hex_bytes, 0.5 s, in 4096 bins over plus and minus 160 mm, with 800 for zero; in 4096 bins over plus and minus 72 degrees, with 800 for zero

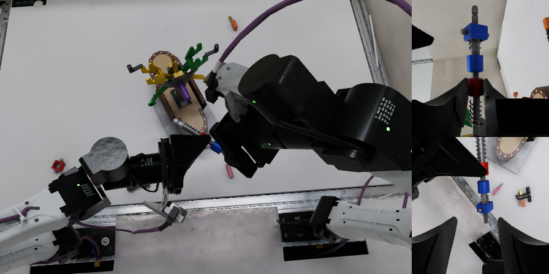R 49 512 165, -55 79 26, 58 14 80, 56. L -12 584 192, 97 16 17, -16 99 -2, 21. Camera 804, -1 94 33, 100 1 0

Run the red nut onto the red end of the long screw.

7F88058868057F97FE5AD7FA80A800803801807FFF
